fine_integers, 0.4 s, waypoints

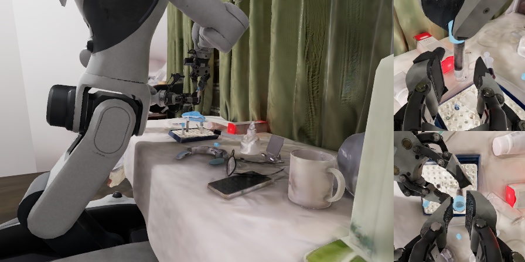R 310 118 217, 1 38 -93, 100 -4 0, 15. L 305 119 169, 80 -61 0, -61 -80 2, 32. Camera -143 -942 259, 38 90 -21, 92 -39 0
30971,11832,21749,-20554,-19688,-3977,1458,30459,11872,16874,18447,-6050,18381,3203

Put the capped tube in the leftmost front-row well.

27824,10291,19782,-20734,-19530,-4040,0,29098,18960,16802,17700,-7745,16838,3752
